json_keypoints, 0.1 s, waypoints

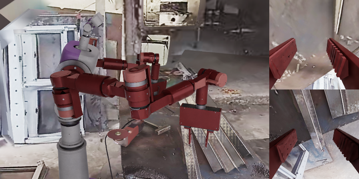R 598 -377 144, 0 -1 -100, 92 -40 0, 61. L 447 141 85, -8 5 -100, -80 -60 4, 46. Base. Head 0 54. Camera 280 -1560 816, 4 94 -34, 100 -4 0
{"right": {"points": [597.9, -376.3, 264.2, 560.8, -360.7, 144.1, 635.5, -393.1, 144.4]}, "left": {"points": [456.4, 135.3, 204.6, 420.3, 121.8, 86.3, 472.8, 161.0, 84.0]}, "base": [0.0, 0.0, 0.000], "head": [0.001, 0.942]}

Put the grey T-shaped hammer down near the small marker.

{"right": {"points": [597.2, -377.1, 264.3, 561.9, -361.8, 143.9, 634.7, -393.0, 144.6]}, "left": {"points": [462.6, 110.3, 204.4, 425.9, 96.9, 86.3, 479.4, 134.6, 83.5]}, "head": [0.000, 0.939]}
